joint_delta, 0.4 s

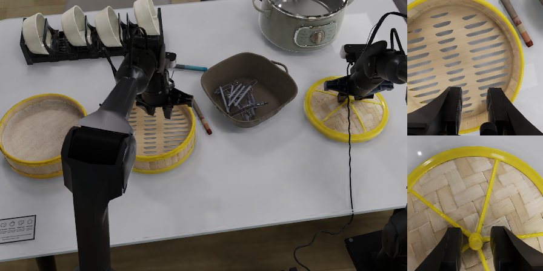R joints -11 108 -68 0 26 5, 422 -352 54, 40 -5 -92, -14 -99 0, 24. L joints -24 115 -98 2 69 -4, 395 131 134, 18 -7 -98, -38 -92 0, 21. Camera -298 165 966, 59 -12 -80, -18 -98 1

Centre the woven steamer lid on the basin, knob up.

R499501497506505494476 L500501501501500499501
